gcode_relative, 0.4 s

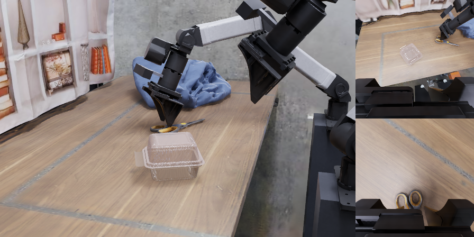R 500 -21 31, 34 25 -91, 60 -80 0, 58. L 201 292 206, 63 -13 -77, -20 -98 1, 74. Camera 139 1160 419, 26 -92 -30, -96 -27 -1

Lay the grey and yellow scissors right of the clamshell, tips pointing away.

T1 G91 G1 X-0.9 Y-1.1 Z-7.4 A-0.3 B0.5 C0.0 S57.7
T2 G91 G1 X0.0 Y0.0 Z0.0 A0.0 B0.0 C0.0 S74.0
